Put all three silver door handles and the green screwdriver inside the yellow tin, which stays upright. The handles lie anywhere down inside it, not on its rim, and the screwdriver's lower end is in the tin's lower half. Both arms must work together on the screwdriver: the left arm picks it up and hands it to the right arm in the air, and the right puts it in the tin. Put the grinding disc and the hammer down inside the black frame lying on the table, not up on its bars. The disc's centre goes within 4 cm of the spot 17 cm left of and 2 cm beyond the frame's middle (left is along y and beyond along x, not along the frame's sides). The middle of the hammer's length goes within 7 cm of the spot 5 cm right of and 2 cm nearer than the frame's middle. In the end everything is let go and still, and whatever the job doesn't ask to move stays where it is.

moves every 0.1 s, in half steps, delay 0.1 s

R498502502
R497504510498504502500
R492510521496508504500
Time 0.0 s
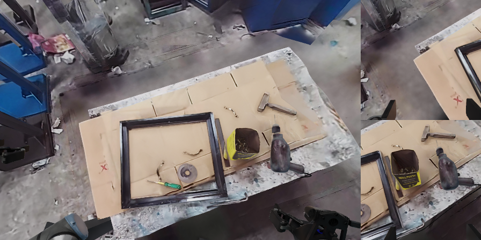C572 R589675235510588547598500479088 L372677283510589545597500477087

R486518538494514505500
R478526555491520507500
R470534570489526509500
R461544583487532509500
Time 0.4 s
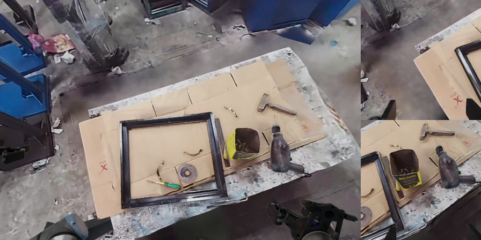C572 R588677239511589544597501474088 L372677283510589545597500477087

R452556596485536510500
R441566605483542510500
R432578614483546510500
R421588619483550508500
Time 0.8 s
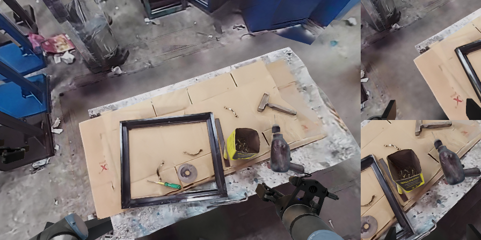C572 R583683250513592537592503460088 L372677283510589545597500477087

R411600625483554506500
R401610626484556502500
R393622625486558500500
R385632621487560495500
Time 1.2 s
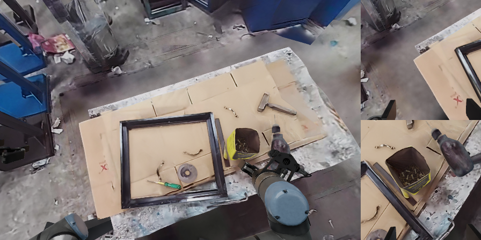C572 R573694265517595527581502441088 L372677283510589545597500477087

R378640616489562493500
R371650609493562489500
R366656599494562487500
R365662589498560484500
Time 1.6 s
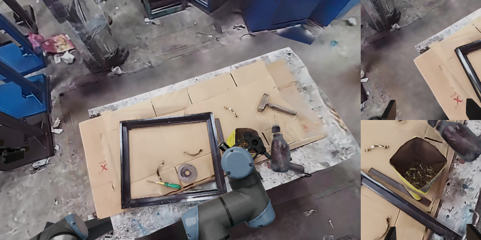C572 R559711279525595517563497422088 L372677283510589545597500477087

R364666578502558482500
R367668567504556479500
R369668555506552479500
R374664544509548477500
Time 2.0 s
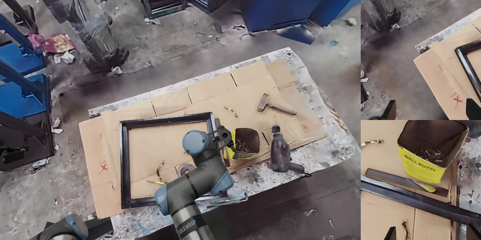C572 R543730289535593509542493409088 L372677283510589545597500477087

R381660535511544477500
R390652526512540479500
R401642517514536478500
R413630512514532480500
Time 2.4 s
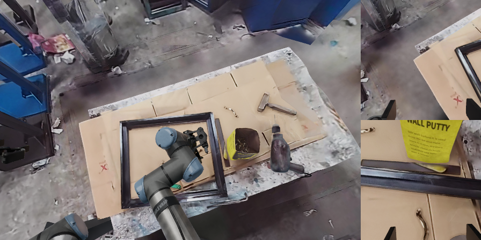C572 R529749293545589505523494403088 L372677283510589545597500477087

R424614506512528483500
R436598503512524485500
R450578502509518489500
R464556500507512491500
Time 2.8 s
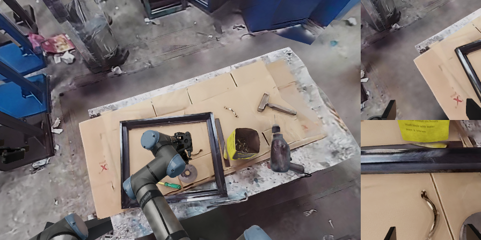C572 R519763294552585503510498401088 L372677283510589545597500477087

R478536498506508495500
R488522499
R492512499
R496506500
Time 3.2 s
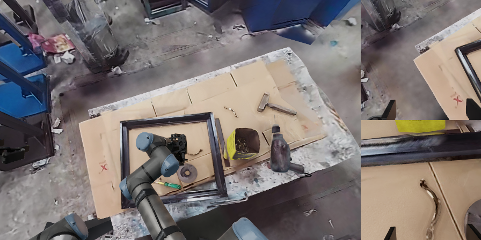C572 R516769294554584503506500400088 L372677283510589545597500477087

R498504500
hold
hold
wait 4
R500502500500500500460
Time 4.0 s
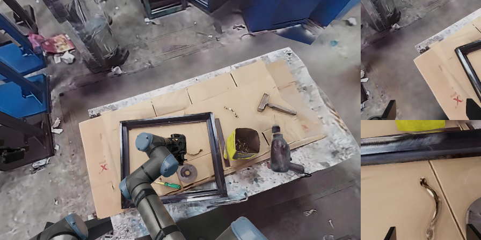C572 R516769294554584504506500400088 L372677283510589545597500477087

R500504500500500500460
R500506500500498500460
R500506500
R500508500500498500460
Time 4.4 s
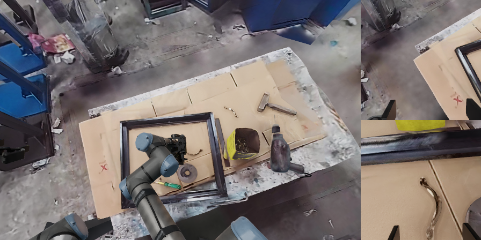C572 R516770294554584504506500400073 L372677283510589545597500477087

R500508500498500500460
R500508500498500500475
R500508500500500500478
R500508500500500500481
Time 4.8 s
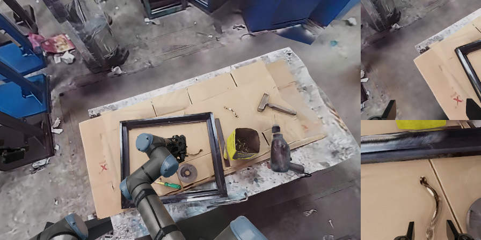C572 R516771294554584504506500400039 L372677283510589545597500477087

R500508500500500500492
R500508500
R500508500
R500506500
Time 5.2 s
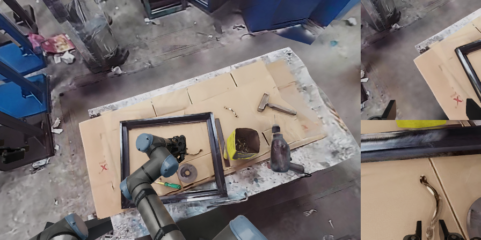C572 R515772294554584504506500400025 L372677283510589545597500477087

R500506500
R500508500
R500508500
R500508500
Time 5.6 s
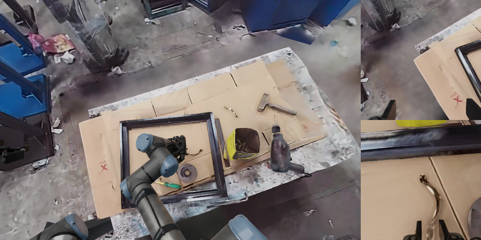C572 R515773294554584503506500400025 L372677283510589545597500477087

R500508500
R500508500
R500508500
R500508500500498500500
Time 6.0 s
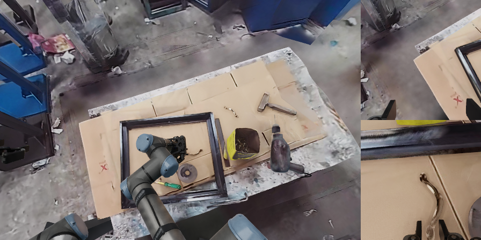C572 R515774294554584503506500400025 L372677283510589545597500477087

R502508500
R502508500
R500508500
R500508500
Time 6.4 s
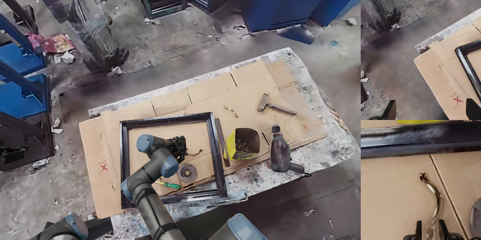C572 R516775294554584504507500400025 L372677283510589545597500477087

R500508502
R500506500
R500506500
R500504500
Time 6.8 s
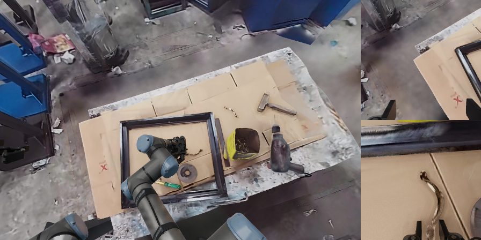C572 R516775294554584504507500400025 L372677283510589545597500477087

R500504500
R500504500
R500506500
R500506500
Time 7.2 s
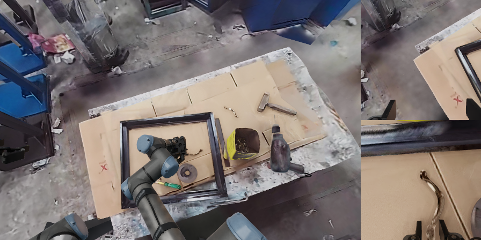C572 R516776294554584504507500400025 L372677283510589545597500477087

R500506500
R500506500
R500504500
R500504500
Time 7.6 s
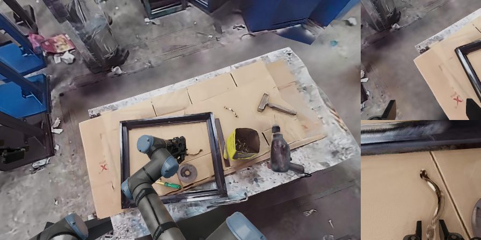C572 R516777294554584504507500400025 L372677283510589545597500477087

R500506500
R500500500
hold
R500498500
R500496498
R500494498
R500494498
R500494498
R498496500
R498496502
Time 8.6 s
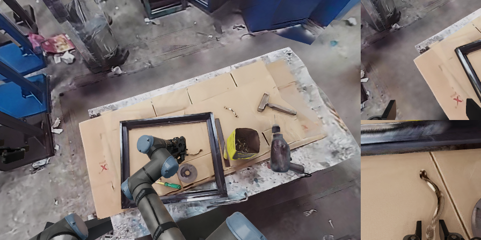C572 R516777294555584504507500400026 L372677283510589545597500477087

hold
hold
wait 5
R502502500500500500475
R502502500500500500475
